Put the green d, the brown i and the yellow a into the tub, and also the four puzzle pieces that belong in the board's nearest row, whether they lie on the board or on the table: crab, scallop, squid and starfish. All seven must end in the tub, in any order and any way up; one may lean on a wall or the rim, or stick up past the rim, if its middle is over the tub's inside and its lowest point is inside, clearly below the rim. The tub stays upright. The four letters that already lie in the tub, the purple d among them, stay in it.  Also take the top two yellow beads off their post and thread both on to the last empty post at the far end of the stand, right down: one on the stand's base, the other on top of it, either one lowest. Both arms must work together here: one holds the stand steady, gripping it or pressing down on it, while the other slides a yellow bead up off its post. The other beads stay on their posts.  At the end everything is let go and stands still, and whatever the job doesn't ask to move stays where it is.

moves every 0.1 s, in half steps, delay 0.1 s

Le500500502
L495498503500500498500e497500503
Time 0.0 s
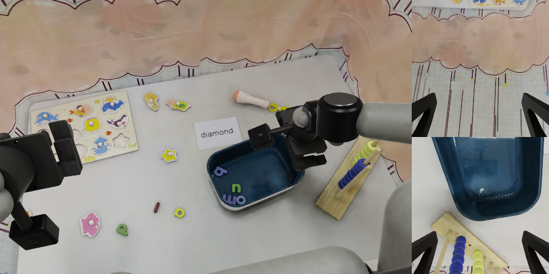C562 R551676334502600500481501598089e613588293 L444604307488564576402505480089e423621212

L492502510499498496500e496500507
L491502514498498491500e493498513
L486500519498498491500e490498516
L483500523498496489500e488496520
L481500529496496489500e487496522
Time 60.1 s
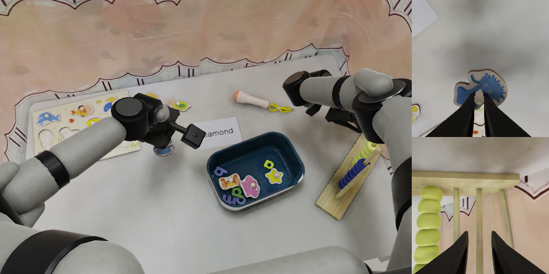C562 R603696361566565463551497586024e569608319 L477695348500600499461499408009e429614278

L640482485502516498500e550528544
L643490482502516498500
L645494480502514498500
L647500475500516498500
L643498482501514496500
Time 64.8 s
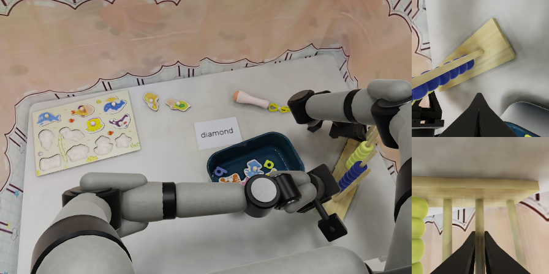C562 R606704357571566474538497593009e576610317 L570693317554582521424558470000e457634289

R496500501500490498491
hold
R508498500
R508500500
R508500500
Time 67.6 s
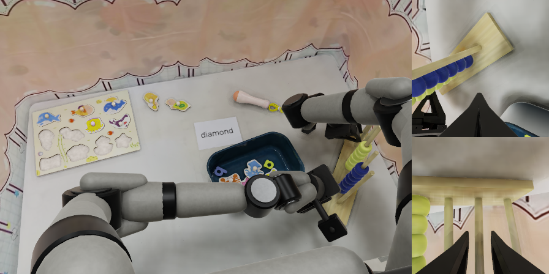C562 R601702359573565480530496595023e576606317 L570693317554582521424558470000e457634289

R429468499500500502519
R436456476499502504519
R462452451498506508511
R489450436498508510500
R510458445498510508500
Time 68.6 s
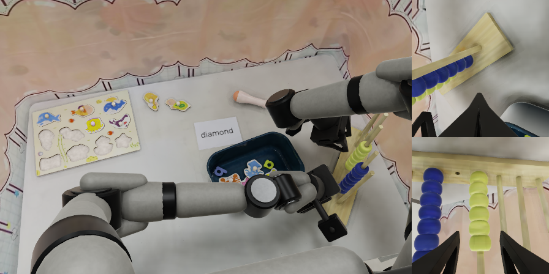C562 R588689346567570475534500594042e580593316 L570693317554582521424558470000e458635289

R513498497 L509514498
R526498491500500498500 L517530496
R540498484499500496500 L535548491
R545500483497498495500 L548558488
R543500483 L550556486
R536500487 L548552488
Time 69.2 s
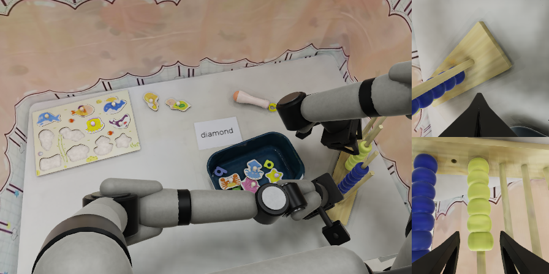C562 R596688343568568474535500594042e584592314 L576706315552583521423556469000e464640288

R522500494 L535536491
R513502497 L521524490
R505502497e493494503 L506516493
R502504498e489494504 L493516494
R502502500500500498460 L489516494
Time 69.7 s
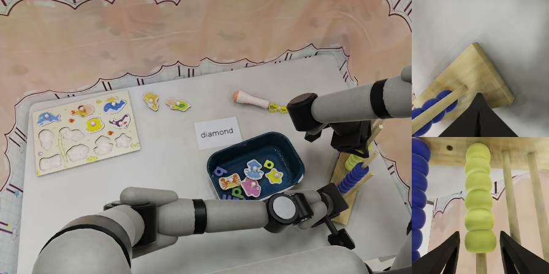C562 R600688341568568473536500593042e586591313 L580713313554582521424558470000e470644286

R492500507502498500460 L487516493
R494502501500498500471 L483520492
R496502499498498500471 L481520494
R496502501500498500471 L489514495
L491512496
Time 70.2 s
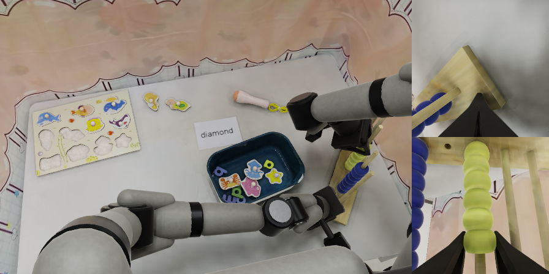C562 R600688342569568475535500594029e585590313 L579714312555581521425559471000e469645286

L491512496
L491512496
L491512496
L491512496
L491512496
L491512496
R500484502 L491512496
R502466502 L491512496
R500444502 L491512496
R502432502 L491512496
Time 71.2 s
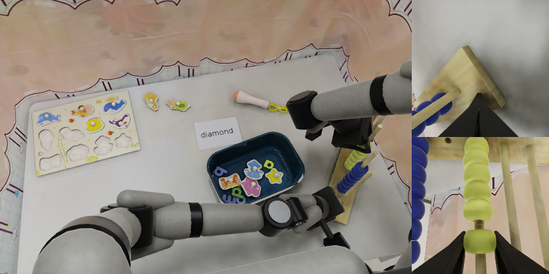C562 R599684343570568476533499594029e585587313 L579714313556580522425560471000e469645285

R502426502 L491510496
R502426500 L491510496
R502424500 L493510496
R502424500 L491510496
R505424505 L491510496
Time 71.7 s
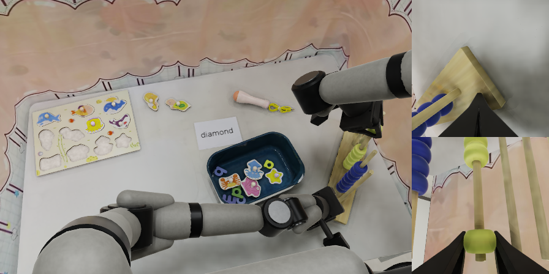C562 R598665344570568477533499595029e583572308 L579714313556580522425560471000e469645285

R507426508 L491510496
R524456540498506502490 L493510496
R538486568493508503490 L493510496
R553502587491510502490 L493510496
R549512586487508503490 L493510496
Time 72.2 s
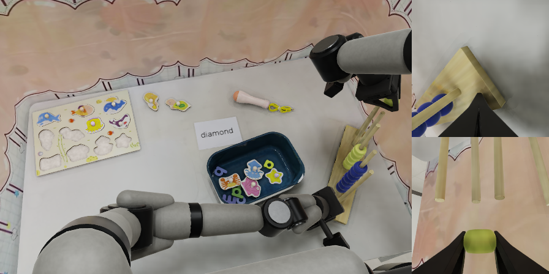C562 R604655354568568472537501593029e581567305 L579714313556580522425560471000e469645285

R540514570491506504490 L492510498
R528518549491506502490 L493510496
R520526523493504503490 L493510496
R515532507 L493510496
R507522495 L492510498
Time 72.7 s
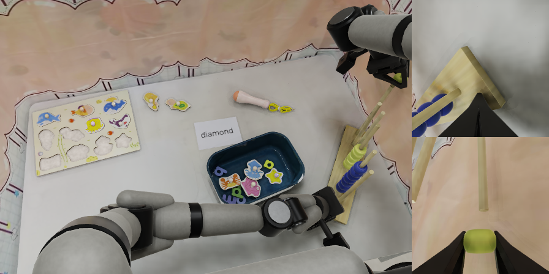C562 R613658369565568466540507591029e577577312 L579714313556580522425560471000e469645285

R507508497 L493510496
L493510496
R504498501 L493510496
R504498501 L493510496
R504498501 L493510496
L493510496
L493510496
L493510496
R495500505 L493510496
R489498512 L493510496
R490502508 L493510496
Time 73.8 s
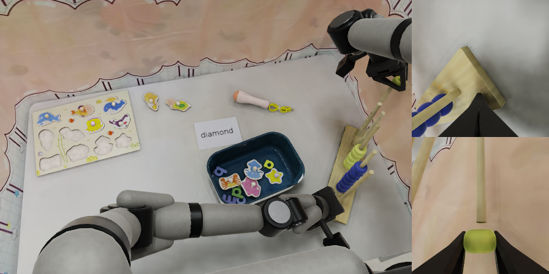C562 R614660369565568466541507591029e577579313 L579714313556580522425560471000e469645285

R489508502 L493510496
R495508497 L493510496
R497504497 L493510496
L493510496
L492510498
R497502497 L493510496
L493510496
L493510496
L493510496
R498504498 L492510498
R497506497 L493510496
R497508497 L493510496
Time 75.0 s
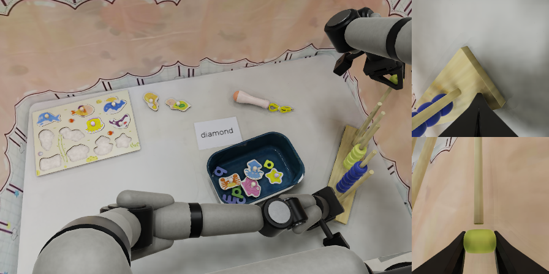C562 R613661370565568466540508591029e576580314 L579714313556580522425560471000e469645285

R496508499 L493510496
R498510500 L493510496
R498512500 L493510496
R500514500 L492510498
R502514500 L493510496
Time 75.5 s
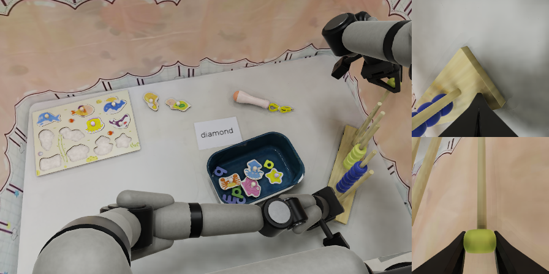C562 R612663369565568465540509591029e576581314 L579714313556580522425560471000e469645285

R502510500 L493510496
R502504502 L493510496
L493510496
L493510496
L492510498
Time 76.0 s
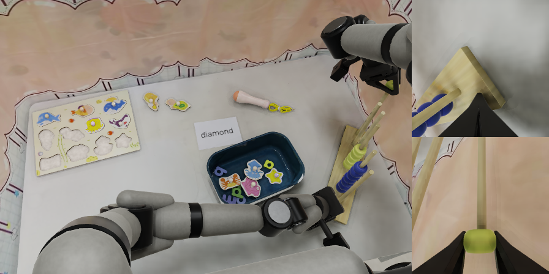C562 R612665370565568465540509591029e576582315 L579714313556580522425560471000e469645285

L492510498
L493510496
L493510496
L492510498
L492510498
R500514500 L493510496
R500530498 L493510496
R499550494 L493510496
R497562493498502500490 L493510496
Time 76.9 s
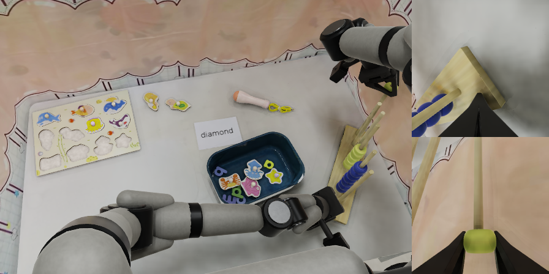C562 R612668370565568466540508591029e575585315 L579714313556580522425560471000e469645285

R498570491496502499490 L493510496
R498574491 L493510496
R496576491496500499490 L492510498
R498574491496502501490 L493510496
R498576491 L493510496
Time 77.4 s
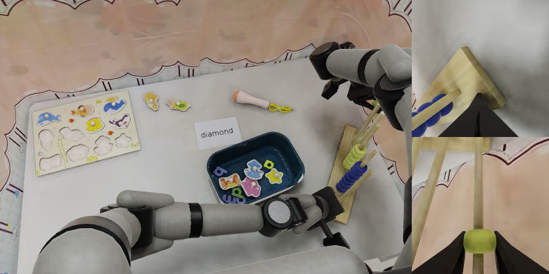C562 R612685368564567463543509590029e572598318 L579714313556580522425560471000e469645285

R498576489496500499490 L493510496
R496576491 L493510496
R494578490 L491510496
R493566492 L493510496
R493554492 L493510496
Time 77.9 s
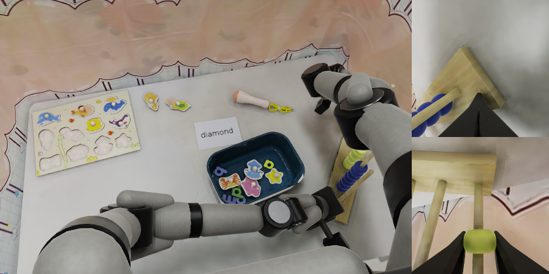C562 R612703367564567462544509589029e563614319 L579714313556580522425560471000e468645285

R493530494496496501514 L493510496
R495514497496496501509 L493510496
R498502500498498502508 L493510496
L493510496
L493510496
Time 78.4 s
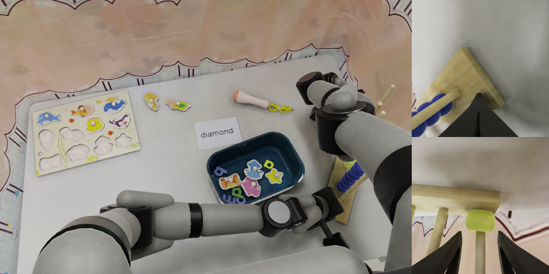C562 R611708367564567462543510590037e557620319 L579714313556580522425560471000e468645285

R504498501 L493510496
L493510496
L493510496
L493510496
L493510496
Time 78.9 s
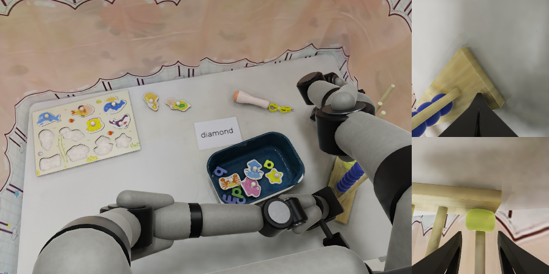C562 R611708367564567462542510590037e557620318 L579714313556580522425560471000e468645285

L493510496
L493510496
L493510496
L493510496
L493510496
L493510496
R489490504 L493510496
R480480508 L493510496
R467462519 L493510496
R451454528e515462507 L493510496
R449454507504498499505e539442508 L493510496
R462456486507498495505 L493510496
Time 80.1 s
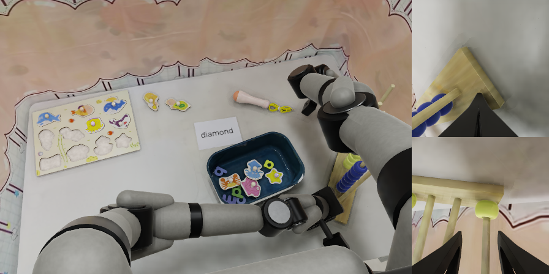C562 R602702368564567462541512590038e559615319 L579714313556580522425560471000e468645285

R468462450509494496500 L493510496
R462466432513488495500 L493510496
R460470428513488495500 L493510496
R468472438513490495500 L493510496
R480478453509492496500 L493510496
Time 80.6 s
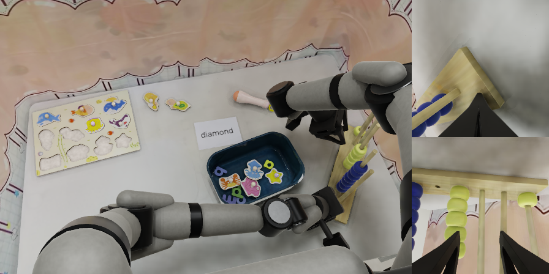C562 R589695352568568474533503594041e571599318 L579714313556580522425560471000e468645285

R485484464507494497500 L493510496
R495490485507498497500 L493510496
R500494498 L493510496
R505496505 L493510496
R505496503 L493510496
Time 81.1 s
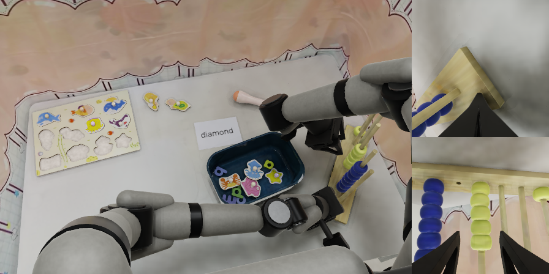C562 R586693346569569477531501595041e575596318 L579714313556580522425560471000e468645285

R505496503 L493510496
R505496503 L493510496
R503498503 L493510496
L493510496
L493510496
L493510496
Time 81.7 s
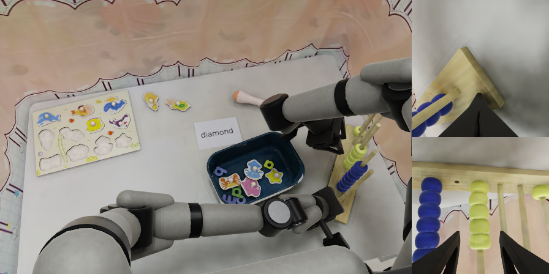C562 R587693347569568477531500595041e575596317 L579714313556580522425560471000e468645285

L493510496
R513500497 L493510496
R524500493 L493510496
R538500486 L493510496
R538502484 L493510496
R536502485 L493510496
R529504488 L493510496
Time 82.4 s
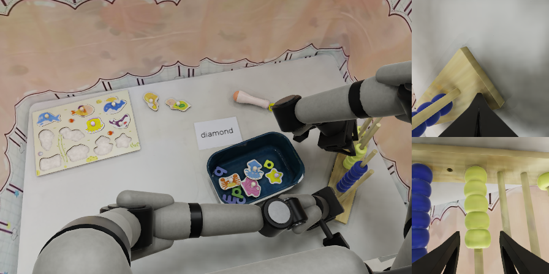C562 R596692345570568477532498595041e580595316 L579714313556580522425560471000e468645285

R516504491e503492497 L493510496
R507504495e494492501 L493510496
L493510496
R492500507 L493510496
R491504502498498502460 L493510496
